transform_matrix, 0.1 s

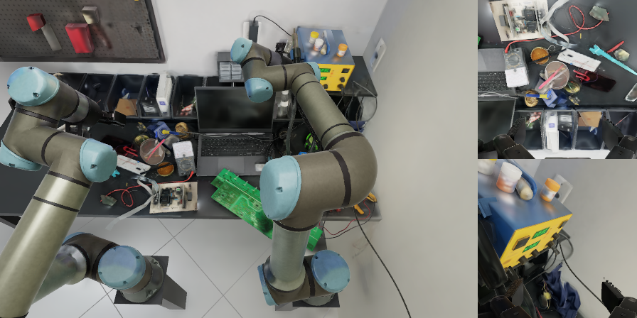R 627 -279 389, 25 -81 -52, -69 -53 49, 88. L 370 369 418, 47 1 -88, 0 100 1, 87. Camera -164 -29 1046, 55 0 -84, 1 -100 1
right matrix: 0.677 -0.693 0.248 0.627 -0.242 -0.528 -0.814 -0.279 0.695 0.491 -0.525 0.389; gripper: 0.088
left matrix: -0.884 0.000 0.468 0.370 0.006 1.000 0.011 0.369 -0.468 0.013 -0.884 0.418; gripper: 0.087

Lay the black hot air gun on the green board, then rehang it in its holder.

right matrix: 0.772 -0.553 0.313 0.651 -0.025 -0.519 -0.855 -0.230 0.635 0.652 -0.414 0.389
